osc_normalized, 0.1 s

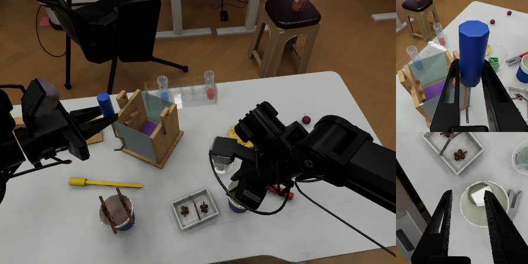R 269 -94 159, 17 41 -90, 88 -48 -5, 32. L 393 128 295, 48 -86 -19, -87 -49 0, 20. Camera 74 13 688, 54 -9 -84, -16 -99 0

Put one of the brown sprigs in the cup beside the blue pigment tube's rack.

[0.024, 0.084, -0.064, -0.056, 0.030, 0.031, 0.34, -0.002, -0.002, 0.004, 0.000, 0.000, 0.000, 1.00]
